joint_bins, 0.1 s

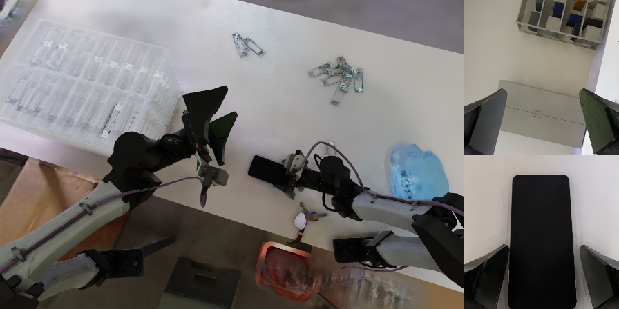R joints 33 95 20 42 -27 -17, 251 -158 19, 39 79 -48, 90 -43 1, 86. L joints -44 93 64 40 26 75, 339 9 362, 33 -93 16, -12 -21 -97, 86. Camera 126 12 788, 25 -1 -97, -6 -100 0

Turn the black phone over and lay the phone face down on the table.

128 115 132 111 128 128 255 128 128 128 128 128 128 255
